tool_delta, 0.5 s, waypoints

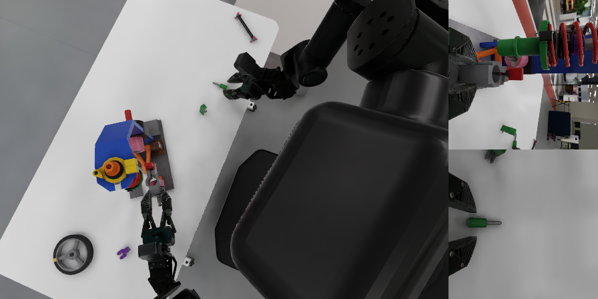R 12 938 398, -61 74 29, 44 1 90, 35. L -209 855 24, -18 29 94, 98 2 18, 26. Camera 958, 0 98 18, 100 0 0

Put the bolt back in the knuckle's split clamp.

R501499510500500500495 L500500500500500500474
